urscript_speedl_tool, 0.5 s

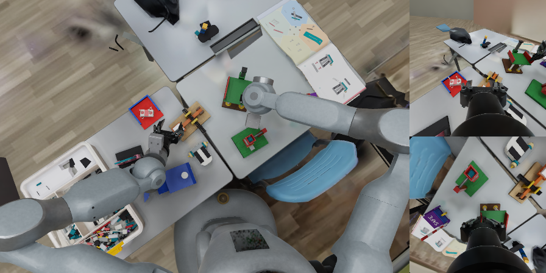R 177 1059 296, 6 97 25, -98 0 22, 7. L -123 1059 212, 15 72 68, 98 -4 -17, 67. Camera 1165, 0 99 15, 100 0 0

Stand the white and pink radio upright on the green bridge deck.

speedl(in_tool([0.000, 0.000, 0.001, 0.00, -0.01, 0.00]), a=5) # right
rq_move(197) # right
speedl(in_tool([-0.019, -0.121, 0.018, 0.13, -0.26, -0.08]), a=5) # left
rq_move(76) # left
